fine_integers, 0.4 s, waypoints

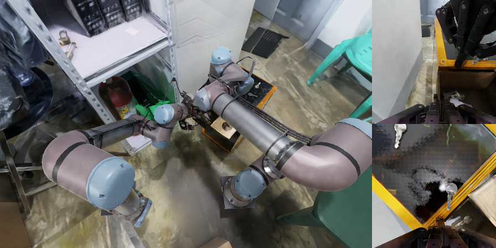R 414 -202 427, 0 -1 -100, -100 0 0, 0. L 401 -127 388, 49 -54 -69, -72 -69 3, 4. Camera -144 -40 1262, 46 -2 -89, -5 -100 -1
41436,-20193,42726,22160,-22175,32,0,40066,-12733,38795,24091,-10036,10181,360

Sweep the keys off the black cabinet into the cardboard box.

41278,-22014,43911,18209,-25554,44,0,40071,-12725,38782,24091,-10038,10182,3
